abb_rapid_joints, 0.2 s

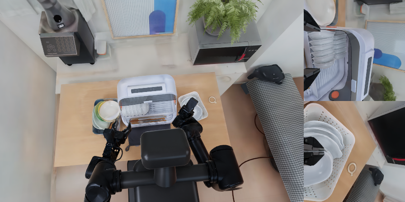R joints 15 -8 16 -116 -46 25 -77, 376 -244 117, 50 -53 -69, -72 -70 2, 2. L joints 57 20 5 -149 26 24 -1, 287 188 234, 86 -31 -40, -25 -95 19, 72. Camera 44 30 1294, 32 -2 -95, -9 -100 -2
T_ROB_R: MoveAbsJ [14.7,-8.2,15.6,-116.3,-45.9,25.4,-77.2], vmax, fine, tool0;
T_ROB_R: g_MoveTo 2.4;
T_ROB_L: MoveAbsJ [57.1,20.2,5.3,-149.1,25.7,24.0,-0.6], vmax, fine, tool0;
T_ROB_L: g_MoveTo 71.5;

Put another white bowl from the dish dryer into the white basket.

T_ROB_R: MoveAbsJ [14.5,-8.7,16.6,-112.0,-45.0,22.5,-74.3], vmax, fine, tool0;
T_ROB_R: g_MoveTo 0.0;
T_ROB_L: MoveAbsJ [40.4,20.6,2.8,-142.0,36.3,39.0,-1.7], vmax, fine, tool0;
T_ROB_L: g_MoveTo 30.3;
